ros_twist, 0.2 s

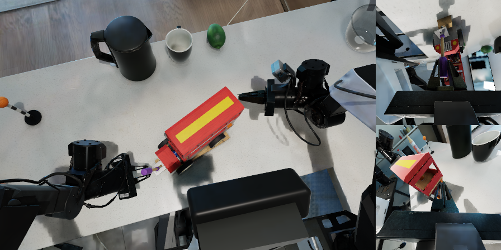R 398 -148 156, 28 92 -26, 79 -38 -49, 0. L 247 152 134, 13 -67 -73, 99 6 12, 17. Camera 169 52 816, 26 -5 -96, -18 -98 0

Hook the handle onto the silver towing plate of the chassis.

right_twist: {linear: {x: 0.000, y: 0.000, z: 0.000}, angular: {x: 0.00, y: 0.00, z: 0.00}}
right_gripper: {position: 0.000}
left_twist: {linear: {x: 0.001, y: 0.000, z: 0.000}, angular: {x: 0.11, y: -0.16, z: -0.65}}
left_gripper: {position: 0.000}
